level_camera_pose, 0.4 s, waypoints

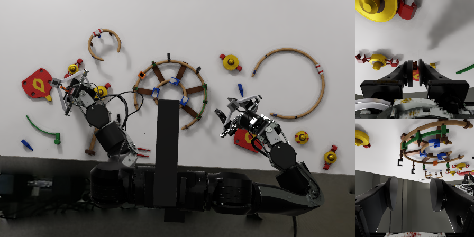R 149 1401 253, -57 59 58, -71 0 -70, 50. L -379 1518 324, -49 84 21, -39 0 -92, 10. Camera 1560, 0 99 15, 100 0 0
R537850313443559558429500430050 L405879331451584521461500408010

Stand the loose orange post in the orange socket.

L406870330451584521460499409000
